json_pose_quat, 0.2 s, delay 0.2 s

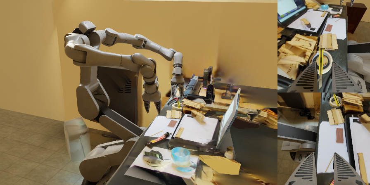R 506 -168 129, -3 42 -91, 100 6 -1, 59. L 552 263 63, 17 -68 -72, -97 -26 1, 46. Camera 958 -1669 818, -32 88 -34, 94 34 0
{"right": {"position": [0.506, -0.168, 0.129], "rotation": [0.159, -0.672, -0.709, -0.143], "gripper": 0.059}, "left": {"position": [0.552, 0.263, 0.063], "rotation": [0.234, 0.736, -0.564, 0.294], "gripper": 0.046}}

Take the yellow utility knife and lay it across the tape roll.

{"right": {"position": [0.506, -0.169, 0.129], "rotation": [0.159, -0.672, -0.709, -0.144], "gripper": 0.060}, "left": {"position": [0.532, 0.266, 0.121], "rotation": [0.192, 0.752, -0.578, 0.252], "gripper": 0.060}}
